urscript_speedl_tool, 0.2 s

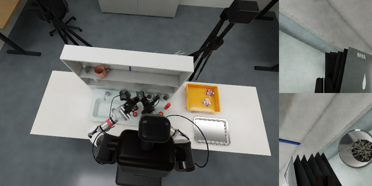R 68 1149 344, -16 53 83, 58 73 -35, 0. L -28 1160 348, 29 53 80, 75 -65 16, 0. Camera 1331, 1 95 32, 100 -1 0

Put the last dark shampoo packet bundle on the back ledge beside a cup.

speedl(in_tool([-0.081, 0.080, 0.173, 0.00, 0.00, 0.00]), a=5) # right
rq_move(255) # right
speedl(in_tool([-0.022, -0.142, 0.147, 0.00, 0.00, 0.00]), a=5) # left
rq_move(255) # left
